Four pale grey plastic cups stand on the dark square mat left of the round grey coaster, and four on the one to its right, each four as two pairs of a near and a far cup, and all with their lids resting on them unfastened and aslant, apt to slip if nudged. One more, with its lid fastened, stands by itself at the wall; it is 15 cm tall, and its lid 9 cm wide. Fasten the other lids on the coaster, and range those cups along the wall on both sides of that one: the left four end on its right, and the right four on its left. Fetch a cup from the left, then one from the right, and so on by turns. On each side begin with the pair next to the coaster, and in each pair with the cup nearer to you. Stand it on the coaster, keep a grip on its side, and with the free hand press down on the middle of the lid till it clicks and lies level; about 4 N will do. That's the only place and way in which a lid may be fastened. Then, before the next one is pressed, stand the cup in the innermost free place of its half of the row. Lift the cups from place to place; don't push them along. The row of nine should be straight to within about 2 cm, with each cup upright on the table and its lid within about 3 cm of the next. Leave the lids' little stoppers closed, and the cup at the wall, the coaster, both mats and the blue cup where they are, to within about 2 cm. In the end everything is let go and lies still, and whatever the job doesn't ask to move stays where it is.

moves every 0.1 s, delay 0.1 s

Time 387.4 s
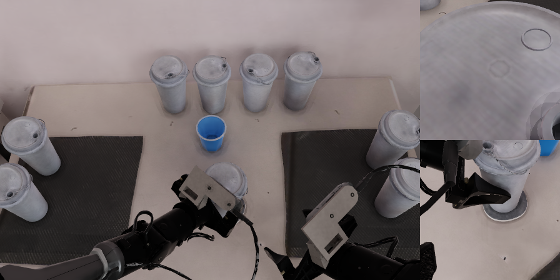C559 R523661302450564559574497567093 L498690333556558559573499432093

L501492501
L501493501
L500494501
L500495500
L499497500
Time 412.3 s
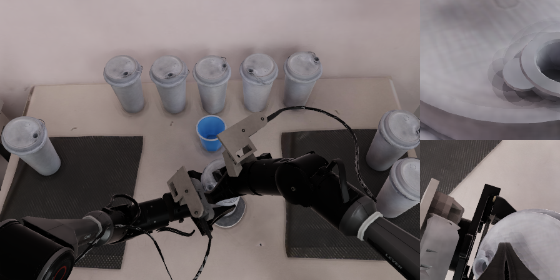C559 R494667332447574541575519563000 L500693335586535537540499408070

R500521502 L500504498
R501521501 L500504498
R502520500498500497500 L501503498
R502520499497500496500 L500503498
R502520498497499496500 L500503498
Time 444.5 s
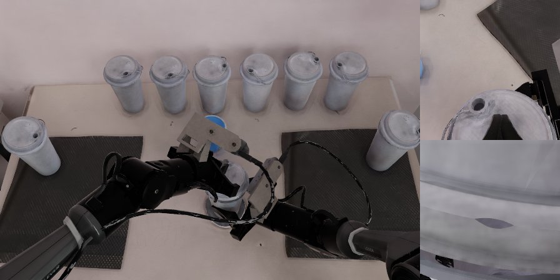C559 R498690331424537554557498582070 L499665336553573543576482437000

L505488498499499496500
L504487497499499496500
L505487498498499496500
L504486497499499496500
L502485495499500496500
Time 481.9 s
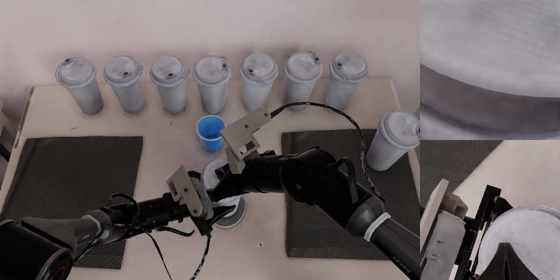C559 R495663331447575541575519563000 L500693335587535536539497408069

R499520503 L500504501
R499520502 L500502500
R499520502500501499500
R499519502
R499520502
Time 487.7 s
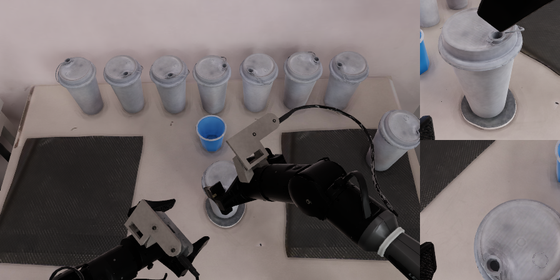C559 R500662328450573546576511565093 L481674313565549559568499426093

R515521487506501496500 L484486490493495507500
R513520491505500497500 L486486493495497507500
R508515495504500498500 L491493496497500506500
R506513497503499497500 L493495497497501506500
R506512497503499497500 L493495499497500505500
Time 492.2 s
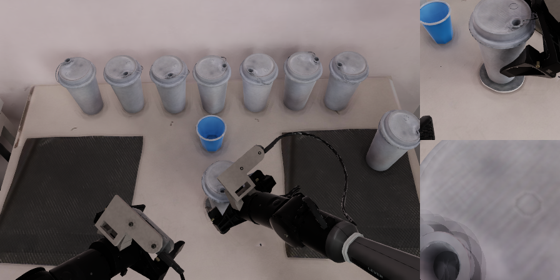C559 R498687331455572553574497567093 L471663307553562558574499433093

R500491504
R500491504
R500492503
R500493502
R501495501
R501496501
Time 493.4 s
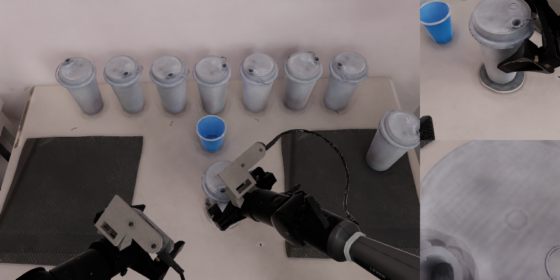C559 R498685332455571554575497566093 L471663307553562558574499433093

R500500500500500500495
R500500500500500500492
R500500500500499500492
R500500500500500500492
R500499500500499500492
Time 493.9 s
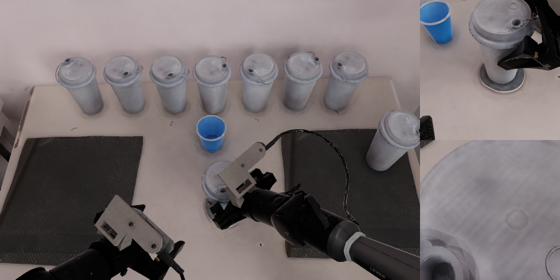C559 R498685332454571554575497567081 L471663307553562558574499433093

R500499500500500500492
R500500500501499499492
R502493501500501500492
R505487503500501500495
R518479512500502500495
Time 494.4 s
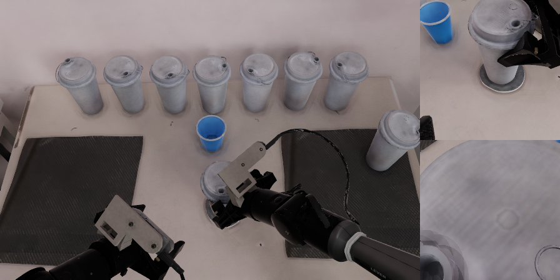C559 R498684332454570554575497566074 L471663307553562558574499433093

R530474519500504499506
R536476522499505499500
R535480521498505500500
R534484520498504500500
R524490513498503500500
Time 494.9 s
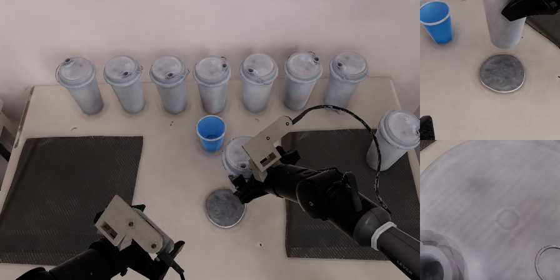C559 R510674341458570558579496561074 L471663307553562558574499433093

R523490513498503500500
R526489515498503500500
R531486518498504500500
R523490513498503501500
R523491513498503501500
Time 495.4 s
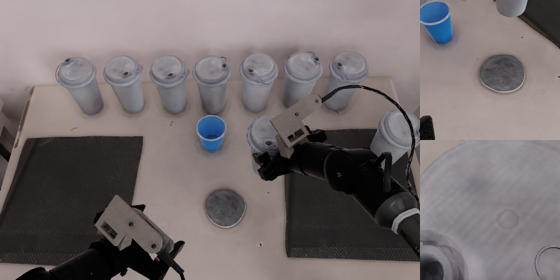C559 R522668349462570561582496556074 L471663307553562558574499433093

R526492515498503501500
R530490518497504501500
R522495514497503501500
R522497514496503502500
R524497515496503502500
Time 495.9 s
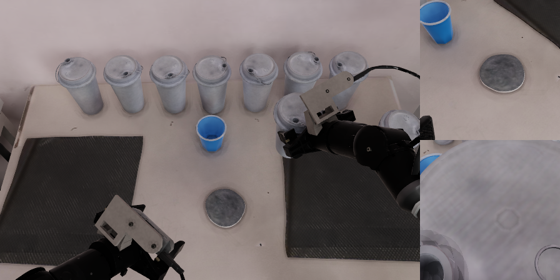C559 R534662357466569564586494551074 L471663307553562558574499433093

R529495518496503502500
R521497513496502502500
R521498514497503502500
R523498515496503503500
R527496518497504503500
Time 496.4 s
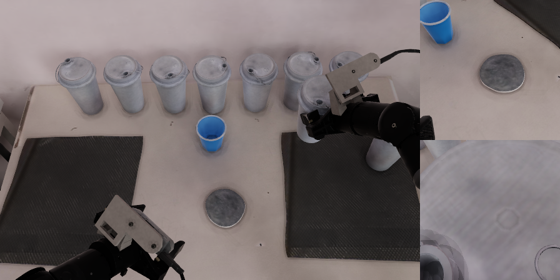C559 R546659364471569566589494546074 L471663307553562558574499433093

R521497513497503503500
R521498513497502503500
R524497515497503504500
R528496518497503504500
R520497512497502504500
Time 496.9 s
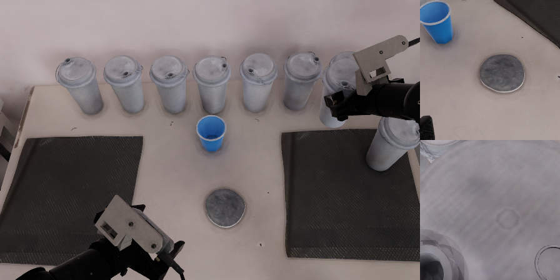C559 R560656372475570567592494540074 L471663307553562558574499433093

R520499512498502504500
R523499514498503504500
R528498517498503504500
R521498512498503504500
R520501511498503504500
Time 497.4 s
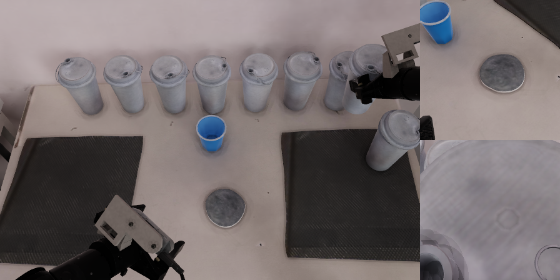C559 R573655380480570569594494533074 L471663307553562558574499433093

R523503512499503504500
R528504515499504504500
R521503510499503504500
R519506511499503505500
R520510512500503505500
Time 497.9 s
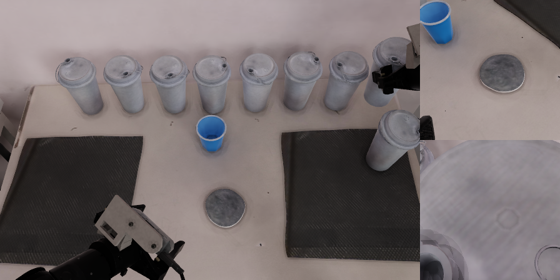C559 R587658387485571569596494526074 L471663307553562558574499433093

R523513515500504505500
R516508510500502504500
R512511513501503504500
R510515516502503504500
R510520520502504504500
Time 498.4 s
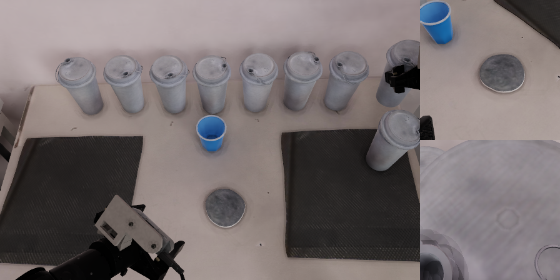C559 R597667393489572569598496520074 L471663307553562558574499433093

R506512514502503504500
R502513514502504503500
R499512515503504503500
R498513517503504503500
R496512515502503503500
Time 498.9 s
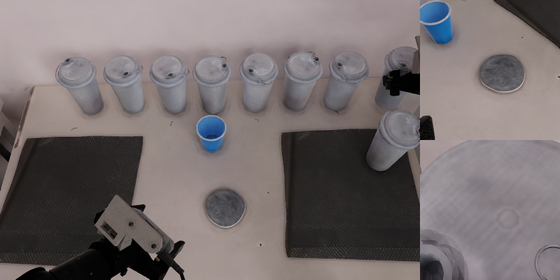C559 R602679399493572569599496514074 L471663307553562558574499433093

R493507512502502503500
R492501509503501502500
R492497507503501502500
R492494506503501502500
R492495504502500502500
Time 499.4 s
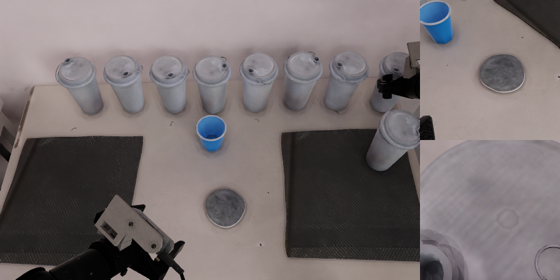C559 R602687403495571570599497511074 L471663307553562558574499433093

R492494503
R491496502
R491499501
R491501501
R491502500500499503500
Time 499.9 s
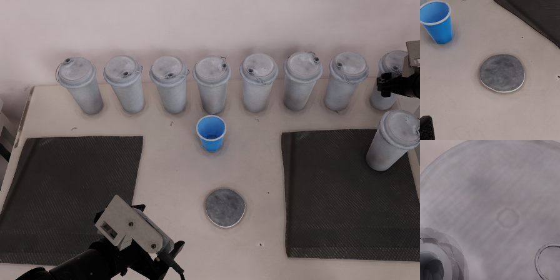C559 R602687405496570571599496510074 L471663307553562558574499433093

R491501499500499503500
R491501498499499503500
R491501498499498503500
R490502497499498503500
R490501497499498503500
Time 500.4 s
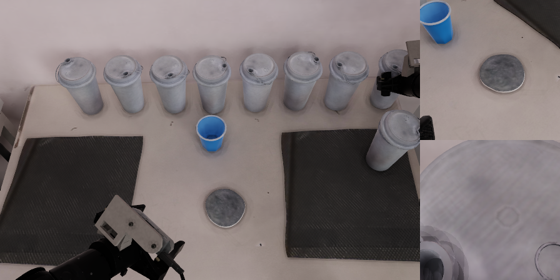C559 R603687406496569572599496509074 L471663307553562558574499433093

R492501497499499503500
R492502497498499502500
R493501497
R494501497
R495501497
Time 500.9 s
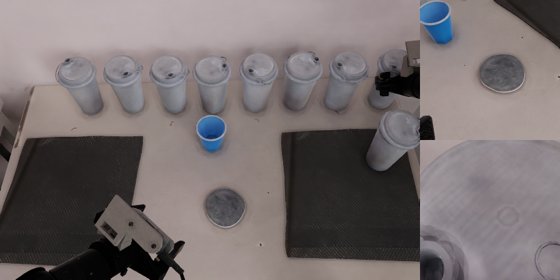C559 R602687406495569573600497510074 L471663307553562558574499433093

R497501498
hold
hold
hold
hold
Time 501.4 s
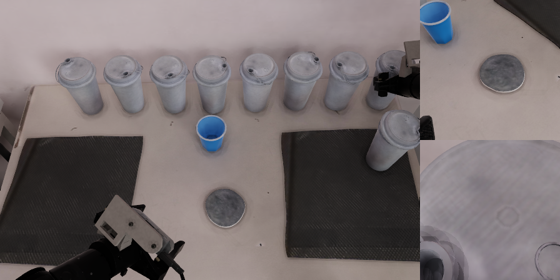C559 R601687405494569572599498510074 L471663307553562558574499433093

hold
R500500500500500500520
R500500500500500500520
R502498501501500500512
R506492504503501499500
R508486500504501498500
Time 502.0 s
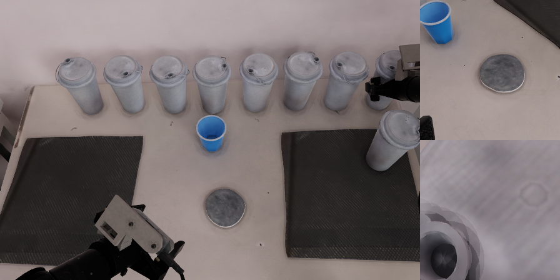C559 R598690404492572569599500512093 L471663307553562558574499433093

R508482495504501498500
R508478490503501499500
R507474487503502499500
R507470485503503499500
R505469483502503499500
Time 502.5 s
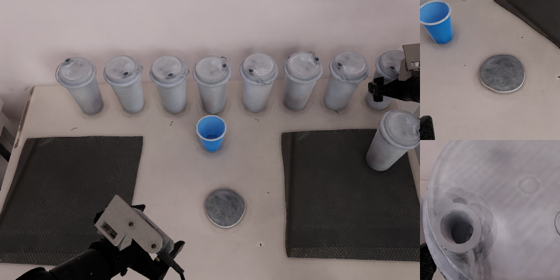C559 R599686401492572569599499512093 L471663307553562558574499433093

R501462479502507500500
R497457474501509500500
R494461468503511500500
R490468465505510499500
R490477469506508499500
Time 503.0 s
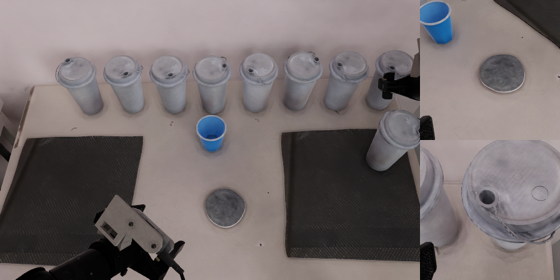C559 R598672390499571570600499502093 L471663307553562558574499433093

R492482470508508498500
R494484468509508498500
R495485467510508498500
R496487466510507498500
R497489465510507497500
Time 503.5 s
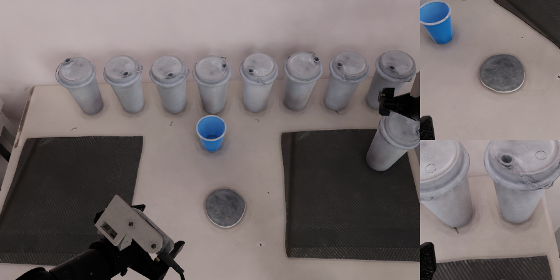C559 R592665374507566575600499492093 L471663307553562558574499433093

R499492466509507497500
R499500466509507497500
R499508466508507497500
R499512472507506497500
R499521477506505497500
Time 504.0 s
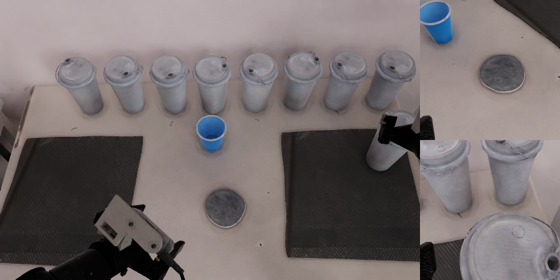C559 R589663357515557581598500482093 L471663307553562558574499433093

R499528481506504496500
R500530485506503496500
R501529491505502496500
R501526498505501496500
R501523502505500496500
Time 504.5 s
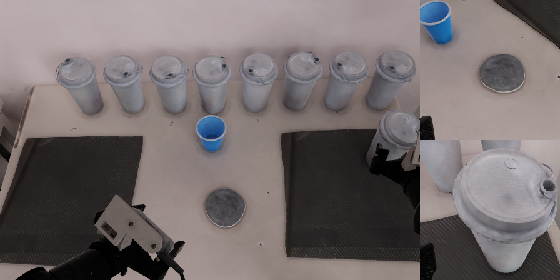C559 R588673346520553582597500476093 L471663307553562558574499433093

R501521504504499496500
R501521504503499497500
R501518505502499497500
R501517506501499497500
R501516506501499497500
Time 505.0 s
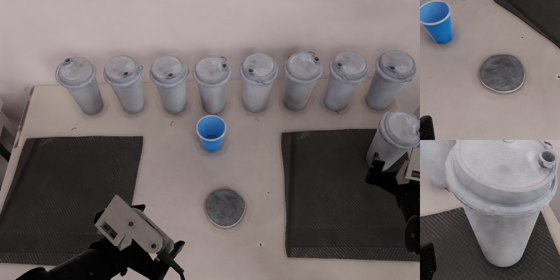C559 R587678344522549585597500475093 L471663307553562558574499433093

R500516506501498497500
R500517506501498497500
R500516506
R500513506
R500510506
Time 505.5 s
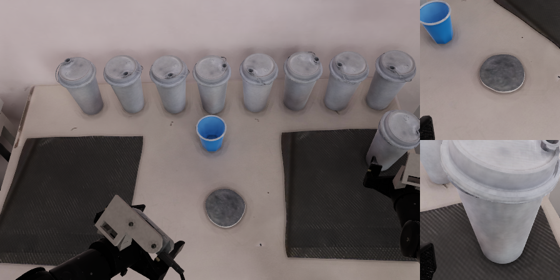C559 R587681344523547585597499475093 L471663307553562558574499433093

R501509506
R500509506
R500509505
R501508505
R501506504
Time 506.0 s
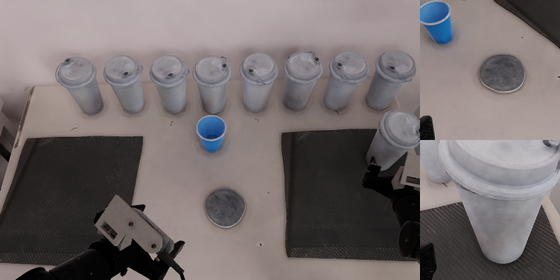C559 R587683345522547585597498475093 L471663307553562558574499433093

R500503503
R500501502
hold
hold
hold
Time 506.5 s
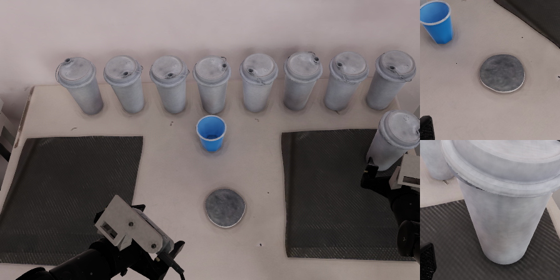C559 R587684346522547586597497477093 L471663307553562558574499433093

R502503505502501500500
R503506510503501500500
R506511521505501500500
R507512526506501500500
R506507523506501500500
R506503521506501500500
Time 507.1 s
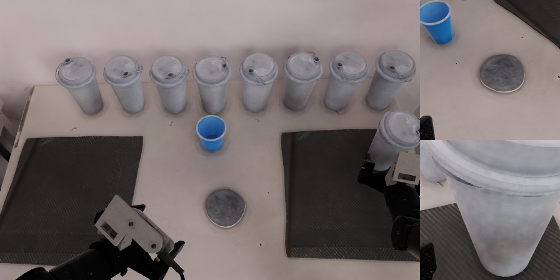C559 R588689351522544587597498476093 L471663307553562558574499433093

R506501520506500500500
R506501519506500500500
R505499516505500500500
R504497514504501500500
R503494510504501500500
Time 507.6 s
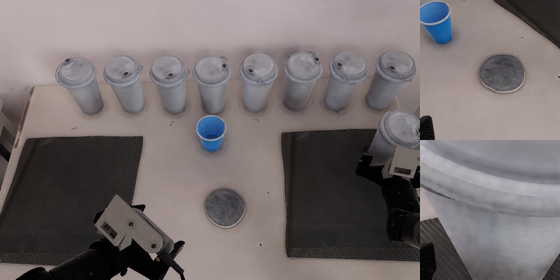C559 R590693358522541589597499476093 L471663307553562558574499433093

R503494509504501499500
R504494509504501499500
R504494510504501500500
R505493510504501500500
R504492508503501500500
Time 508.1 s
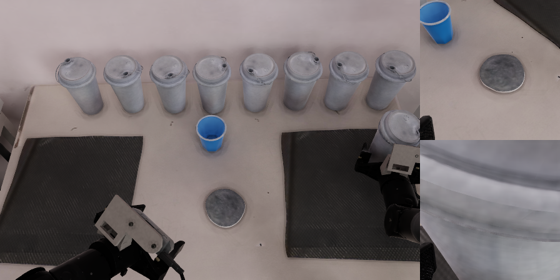C559 R591695361522539589597499476093 L471663307553562558574499433093

R503491506503501500500
R502491504
R502491503
R502491502
R502490502
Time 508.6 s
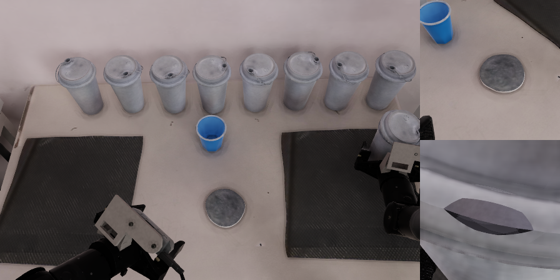C559 R591695362522539589597499476093 L471663307553562558574499433093

R502491502
R502492502
R502493501
R501495500
R500497500
hold
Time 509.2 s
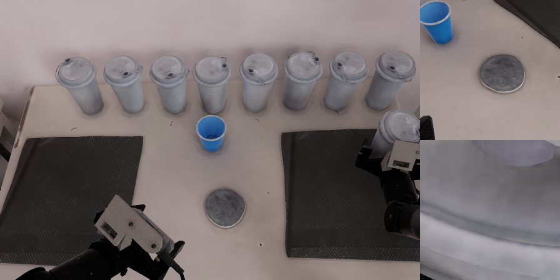C559 R591694363523537590597499476093 L471663307553562558574499433093

hold
hold
hold
hold
R500500500500500500495 L500500500500500500495
R500500500500500500495 L500500500500500500495
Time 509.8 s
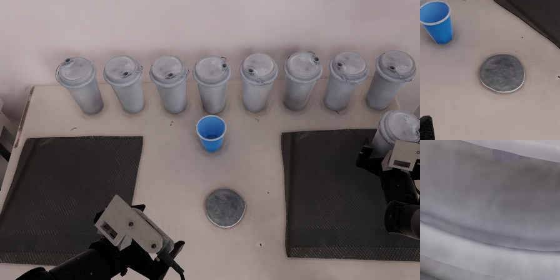C559 R591693363523537590597500475092 L471663307553562558574499433092

R500500500500500500492 L500500500500500500492
R500500500500500500492 L500501500500500500492
R500500500500500500492 L500500500500500500492
R500500500500500500492 L500500500500500500492
R500500500500500500492 L500500500500500500492
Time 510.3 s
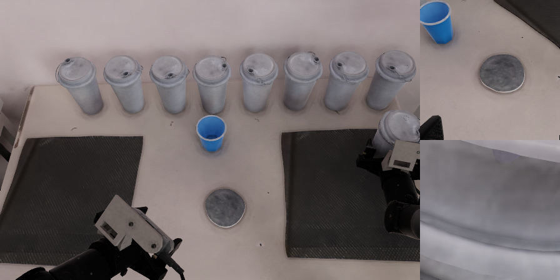C559 R591693363523537590597500475078 L471663307553562558574499433079

R500500500500500500492 L500500500500500500492
R499494499500499500492 L500500500500500500492
R498489499500499500492 L500500500500500500492
R489486496500496500492 L500500500500500500492
R480487494499492499495 L500500500500500500492
